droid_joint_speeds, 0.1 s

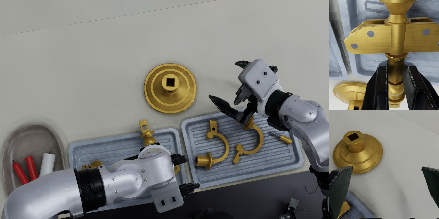R joints -30 -38 1 -18 27 57 27, 344 -110 82, 65 57 -51, 65 -76 -2, 82. L joints -83 48 -86 -25 31 5 -72, 237 53 28, 23 0 -97, -13 99 -3, 15. Camera 142 50 822, 22 -4 -97, -19 -98 0

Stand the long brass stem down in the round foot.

[0.00, 0.00, 0.00, 0.00, 0.00, 0.00, 0.00, 0.00, 0.02, 0.41, 0.32, -0.15, -0.35, -0.01, 0.14, 1.00]
